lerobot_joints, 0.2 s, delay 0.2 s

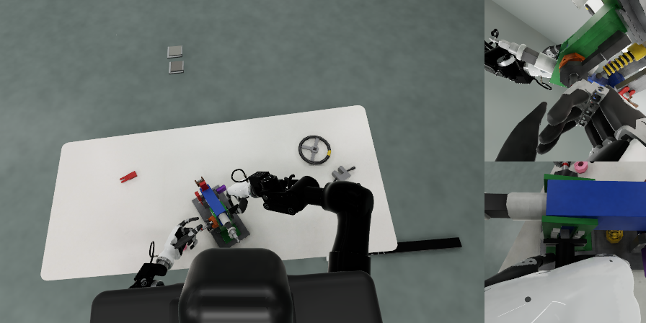R joints 86 -14 -20 81 -47 12 -13, 349 -4 104, -50 41 -77, 84 46 -30, 21, tips -36 125 220, -31 162 204, -40 120 159, -60 125 150, -80 130 142. L joints 17 33 -48 -119 38 27 3, 303 115 135, 62 -74 24, 63 30 -71, 54, tips 36 110 226, 29 179 206, 41 123 159, 61 128 151, 82 135 145. Camera 22 -29 1224, 41 -1 -91, -6 -100 -2
{"right_j1.pos": 86.2, "right_j2.pos": -14.0, "right_j3.pos": -19.5, "right_j4.pos": 80.6, "right_j5.pos": -47.0, "right_j6.pos": 12.0, "right_j7.pos": -13.1, "right_grip.pos": 22, "right_thumb_x.pos": -36.3, "right_thumb_y.pos": 124.6, "right_thumb_z.pos": 220.0, "right_index_x.pos": -30.8, "right_index_y.pos": 162.1, "right_index_z.pos": 204.3, "right_middle_x.pos": -39.6, "right_middle_y.pos": 119.9, "right_middle_z.pos": 158.6, "right_ring_x.pos": -60.0, "right_ring_y.pos": 125.0, "right_ring_z.pos": 150.0, "right_little_x.pos": -80.1, "right_little_y.pos": 129.9, "right_little_z.pos": 142.2, "left_j1.pos": 16.6, "left_j2.pos": 33.4, "left_j3.pos": -48.2, "left_j4.pos": -118.5, "left_j5.pos": 37.8, "left_j6.pos": 27.2, "left_j7.pos": 3.0, "left_grip.pos": 58, "left_thumb_x.pos": 35.9, "left_thumb_y.pos": 109.7, "left_thumb_z.pos": 225.8, "left_index_x.pos": 29.1, "left_index_y.pos": 178.9, "left_index_z.pos": 206.4, "left_middle_x.pos": 41.0, "left_middle_y.pos": 122.7, "left_middle_z.pos": 159.2, "left_ring_x.pos": 61.3, "left_ring_y.pos": 127.8, "left_ring_z.pos": 151.1, "left_little_x.pos": 81.7, "left_little_y.pos": 134.6, "left_little_z.pos": 144.6}

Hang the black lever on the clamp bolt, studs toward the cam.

{"right_j1.pos": 86.2, "right_j2.pos": -14.0, "right_j3.pos": -19.5, "right_j4.pos": 80.6, "right_j5.pos": -47.0, "right_j6.pos": 12.0, "right_j7.pos": -13.1, "right_grip.pos": 0, "right_thumb_x.pos": -36.3, "right_thumb_y.pos": 124.6, "right_thumb_z.pos": 220.0, "right_index_x.pos": -30.9, "right_index_y.pos": 161.6, "right_index_z.pos": 204.3, "right_middle_x.pos": -39.5, "right_middle_y.pos": 119.9, "right_middle_z.pos": 158.5, "right_ring_x.pos": -60.0, "right_ring_y.pos": 125.0, "right_ring_z.pos": 150.0, "right_little_x.pos": -80.1, "right_little_y.pos": 129.9, "right_little_z.pos": 142.0, "left_j1.pos": 19.2, "left_j2.pos": 39.6, "left_j3.pos": -51.9, "left_j4.pos": -124.4, "left_j5.pos": 34.7, "left_j6.pos": 27.5, "left_j7.pos": 4.3, "left_grip.pos": 63, "left_thumb_x.pos": 35.9, "left_thumb_y.pos": 109.9, "left_thumb_z.pos": 225.8, "left_index_x.pos": 29.2, "left_index_y.pos": 178.6, "left_index_z.pos": 206.5, "left_middle_x.pos": 41.0, "left_middle_y.pos": 122.7, "left_middle_z.pos": 159.2, "left_ring_x.pos": 61.3, "left_ring_y.pos": 127.8, "left_ring_z.pos": 151.0, "left_little_x.pos": 81.7, "left_little_y.pos": 134.6, "left_little_z.pos": 144.6}
